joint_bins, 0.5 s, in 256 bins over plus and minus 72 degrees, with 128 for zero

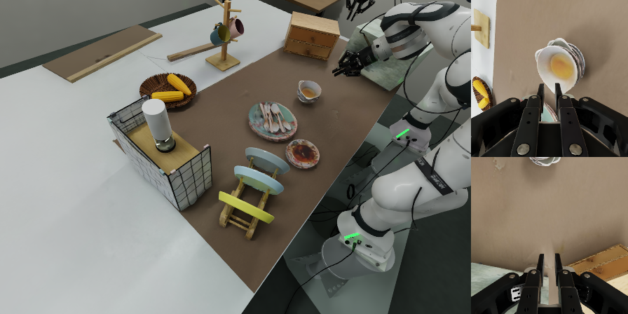R joints 23 6 -15 -84 2 88 -85, 568 -275 348, 0 0 -100, 100 7 0, 17. L joints -48 7 -10 -112 45 120 -10, 460 -47 200, 58 20 -79, -73 -29 -61, 17. Camera 263 988 723, 31 -50 -81, -74 -66 11

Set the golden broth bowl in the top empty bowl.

128 128 128 128 128 128 128 47 128 128 128 128 127 128 129 48
